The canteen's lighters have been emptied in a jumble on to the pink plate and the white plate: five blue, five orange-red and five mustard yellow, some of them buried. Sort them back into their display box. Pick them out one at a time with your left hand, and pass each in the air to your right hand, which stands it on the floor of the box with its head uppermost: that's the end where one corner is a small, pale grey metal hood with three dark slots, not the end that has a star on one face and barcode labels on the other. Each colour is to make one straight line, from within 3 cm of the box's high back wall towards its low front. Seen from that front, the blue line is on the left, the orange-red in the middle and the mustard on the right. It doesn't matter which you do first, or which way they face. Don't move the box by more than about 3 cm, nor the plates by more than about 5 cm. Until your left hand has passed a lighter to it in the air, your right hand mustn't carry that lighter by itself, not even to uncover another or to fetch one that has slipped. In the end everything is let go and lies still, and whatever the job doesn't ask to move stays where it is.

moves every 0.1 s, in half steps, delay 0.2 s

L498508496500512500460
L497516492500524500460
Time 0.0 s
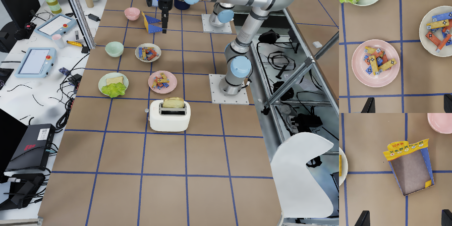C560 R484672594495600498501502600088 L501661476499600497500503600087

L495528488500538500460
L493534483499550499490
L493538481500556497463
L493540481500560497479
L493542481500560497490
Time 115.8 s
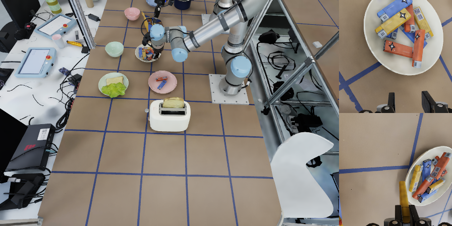C560 R482712568473585455516458411012 L493723491500591542539462584038

R497498551516494503490 L518504459485454481500
R497498551516494503490 L518504459485454481500
R497498551516494503490 L515504460485454484500
R495498550514494502490 L515502460485454484500
R495498550516494501490 L515502460485454484500
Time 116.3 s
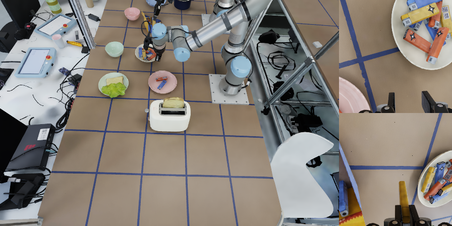C560 R481712574473588460520465409012 L495724485500594535517465592038

R497498548516494501490 L515502460485454484500
R498498550516494501490 L515504460485454487500
R498498550517494502490 L516504458485452487500
R497498551517494502490 L516504458485452487500
R497498551517494502490 L516502458484452488500
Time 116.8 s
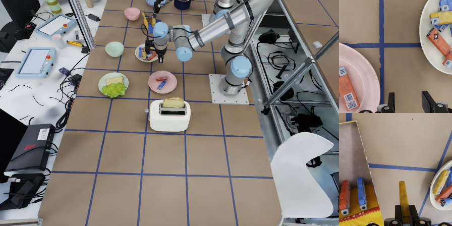C560 R481712581474591467523472407012 L497724480500596528492472596038

R497498551516494501490 L516502458485452489500
R497498551516494501490 L515502460485452489500
R495498550516494501490 L515504460485452489500
R497498548516494501490 L515504460485452489500
R497498548516494501490 L515504460485452492500
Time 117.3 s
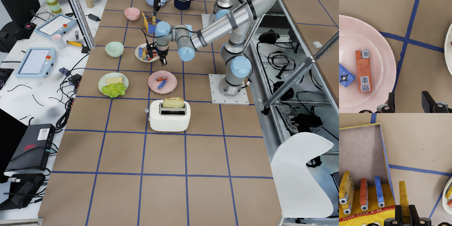C560 R481712589474593473526480406012 L499724474500598520466481592038

R497498548516494501490 L515502460485454492500
R498498538513494501490 L513502468488464495500
R499498537510496501490 L511502470488466495500
R499498534510496501490 L510502471490468496500
R499498531508496500490 L510502474490470496500
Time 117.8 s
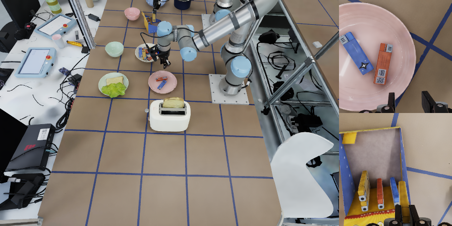C560 R480712595475595479529487405012 L502725468500599514446489583038

R499500531508496500490 L510502474491470498500
R497498530508496500490 L509502475491470498500
R499498528508496500490 L509502475491472498500
R498498526508496500490 L509502478491474498500
R498498526508496500490 L507502480493478499500
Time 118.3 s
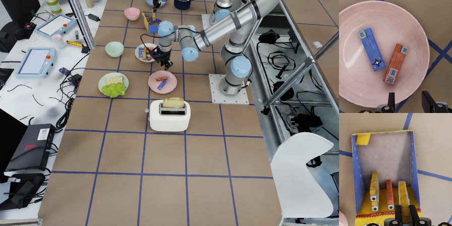C560 R480712600475595483531492405012 L503725464500600508432494573038

R498498523508498500490 L506502481494480497500
R498500520507498501490 L505502483494482497500
R500500518506498500490 L506500484496482499500
R498500517 L505500486496484499500
R499498516506498500490 L506500487496486499500
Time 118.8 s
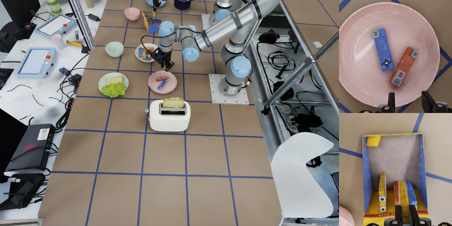C560 R480712603475596486533495406012 L504725462500600505425496566038

R498498514 L505502488496488499500
R499498513 L504502490496488499500
R499498513 L504502490497490500500
R499500510 L502502491497490500500
R499500510503498500490 L502500491497490500500
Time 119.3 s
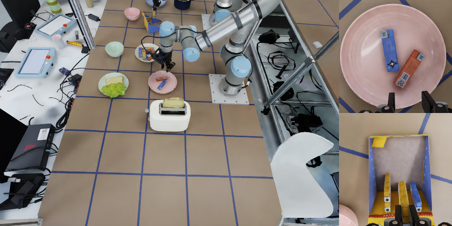C560 R480711605476596488534497406012 L505725461500600503421498561038

R499500510 L502500491497492500500
R499500510 L502500491497492500500
R499500510503498500490 L502500491497492500500
R499500510 L502502491497492500500
R499500510503500500490 L502502491497490500500
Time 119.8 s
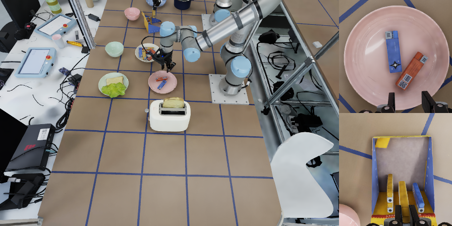C560 R479711606476596489534498406012 L505725460500600502419499558038

R501500511504500498490 L502502491497490500500
R501500511 L502500491497490500500
R500500508 L502500491497492500500
R500500506 L503500494
R499500504 L501500496
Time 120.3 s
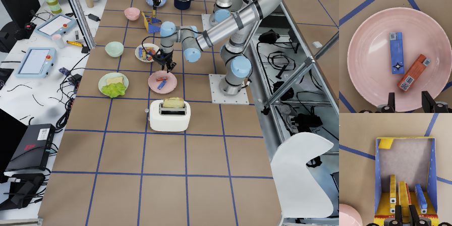C560 R479711608476597490535499406012 L505725459500600501416499554038

hold
hold
hold
hold
hold
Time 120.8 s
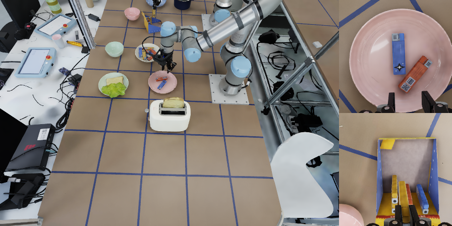C560 R479711608476597491534499406012 L505725458499600500415500553038

hold
R500512503 L498510493
R499522504 L494520486
R498532509501498501490 L491528481
R498542509 L489536477
R498546511 L489538474
R496540510 L489534477
R498542509 L489534477
R498542509 L489534477
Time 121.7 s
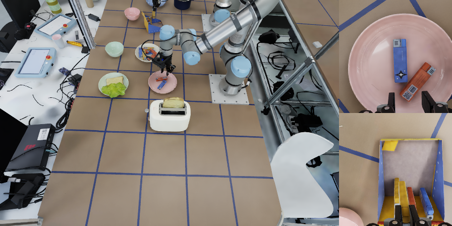C560 R479717610476597491535500406012 L504730454499600500415500553038

R499544504 L489536477
R500546503 L487538475
R501548501 L487540475
R500548500 L487540475
R499548499 L489540477
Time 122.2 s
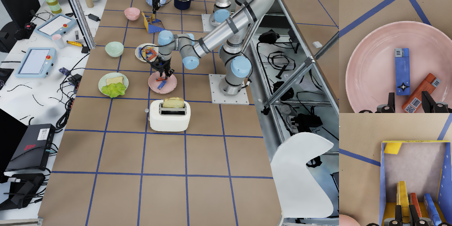C560 R478724611476597491535500406012 L502735450499600500415500553038

R496548499 L490542478
R496544499 L492544482
R496542496 L494546486
R496540496 L495548490
R496536496 L495546493
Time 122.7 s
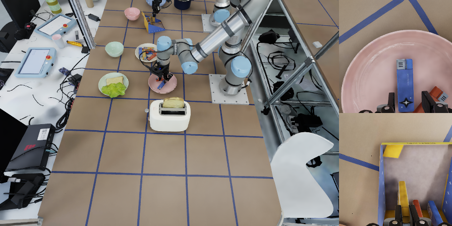C560 R478730611476597491535500406012 L501741447499600500415500553038

R498526496 L498538496
R500518497 L499532499
R500510497500500500514 L500522500
R503506497500500500506 L500514500
R504506496500500500506 L500508500501502499462
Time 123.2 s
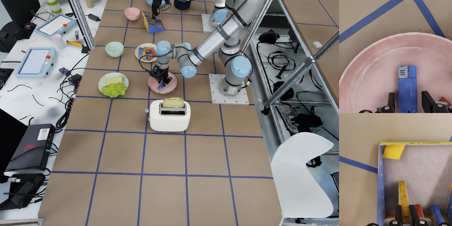C560 R477733611475597491535501406012 L500746446499600500415500553038

R506506497499500499506 L500506500501502499462
R503492497 L499498501501502499462
R501478499 L499490501
R501466499 L499482501500500500474
R499454499 L497476500500500500475
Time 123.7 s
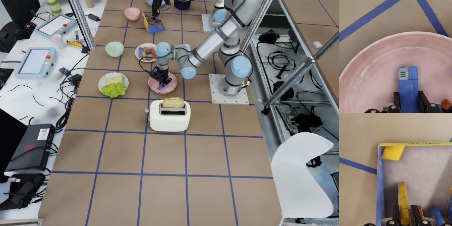C560 R477734610476597491535500406018 L500747447500600500415500553025

R499452499 L497472500499500501475
R498450496501500501516 L497468500499500501475
R500452492501500501516 L497464500
R502456483499502501516 L497460506501504501490
R503460473494502500516 L495460512503510500490
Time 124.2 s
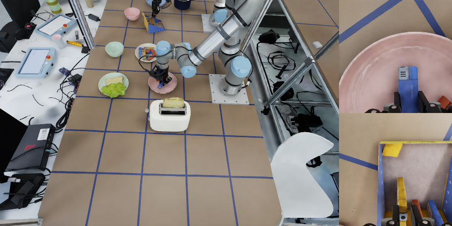C560 R477727610476597491535500406025 L500744447500600500415500553025

R504468466492504500500 L494462519506518500490
R505472459489504501500 L493464523509528502490
R506478454489506501500 L493466529509534502490
R506482452487506502500 L492468530511538502490
R506484452487506502500 L492472533513540504490
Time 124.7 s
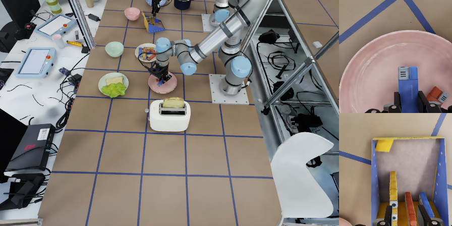C560 R478723606476596488533497406034 L500740449500600503420499560025

R507486450487506502500 L492474536513540504490
R507488450489506501500 L492476536512542505490
R507488450487506499500 L491476537512542505490
R507490450487506499500 L491478537512542505490
R507490450487506499500 L492480539513542506490
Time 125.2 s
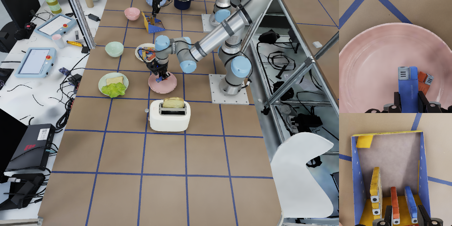C560 R479721599475595483530491405034 L499736454500600509435493575025

R509490449487506499500 L492480539513542506490
R509490449487506499500 L492480539513542506490
R509490449487506499500 L492482539512542508490
R506490449486506501500 L491482540512540508490
R506490449486504501500 L491482540512540508490
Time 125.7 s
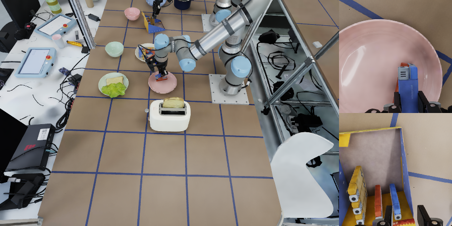C560 R480720592475594478527485405034 L498734459500599516453486587025

R507490450486504501500 L491482540513540509490
R507488450489504501500 L491482540512540511490
R509488449489506501500 L492484539512542511490
R509488449487506499500 L492484539512542511490
R509490449487506499500 L492482539512542511490
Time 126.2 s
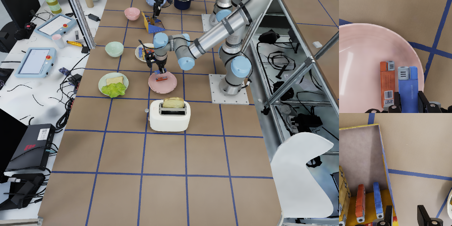C560 R481719584474592472525478406034 L497732465500597523473478594025

R507490450487506499500 L491482540513540512490
R507490450487506499500 L491484540513540512490
R507490450487504499500 L491484540513540512490
R507490450487504499500 L492484539512540514490
R509490449487504499500 L492484539512540514490
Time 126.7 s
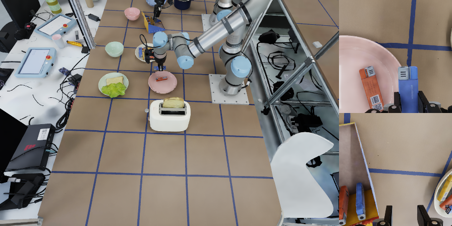C560 R482717576474590466521471407034 L496730471500596530497470595025

R509490449487506499500 L492484539512540514490
R509492449487506499500 L492484539512540514490
R509492449486506498500 L492486539514538515490
R507492450486504498500 L491486540512538516490
R507492450487504496500 L491486540512538516490
